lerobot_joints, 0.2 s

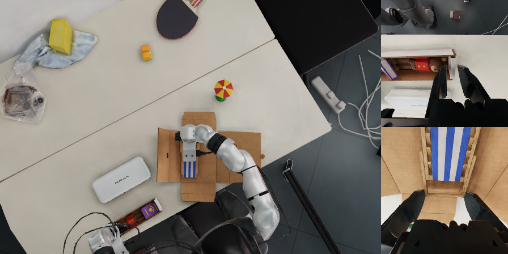R joints -93 -25 94 59 -1 -33 66, 354 -82 24, 5 -4 -100, 52 86 -1, 70. L joints -107 90 -127 7 65 -56 2, 199 310 33, 0 0 -100, -2 100 0, 21. Camera 223 -8 1354, 12 -7 -99, -50 -87 0
{"right_j1.pos": -93.0, "right_j2.pos": -25.0, "right_j3.pos": 93.8, "right_j4.pos": 58.8, "right_j5.pos": -1.1, "right_j6.pos": -32.9, "right_j7.pos": 65.8, "right_grip.pos": 84, "left_j1.pos": -107.1, "left_j2.pos": 90.2, "left_j3.pos": -126.8, "left_j4.pos": 7.1, "left_j5.pos": 64.6, "left_j6.pos": -56.3, "left_j7.pos": 2.1, "left_grip.pos": 26}

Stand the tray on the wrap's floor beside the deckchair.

{"right_j1.pos": -92.4, "right_j2.pos": -25.2, "right_j3.pos": 94.0, "right_j4.pos": 58.1, "right_j5.pos": -1.1, "right_j6.pos": -32.3, "right_j7.pos": 65.7, "right_grip.pos": 70, "left_j1.pos": -107.1, "left_j2.pos": 90.2, "left_j3.pos": -126.8, "left_j4.pos": 7.1, "left_j5.pos": 64.6, "left_j6.pos": -56.2, "left_j7.pos": 2.1, "left_grip.pos": 26}
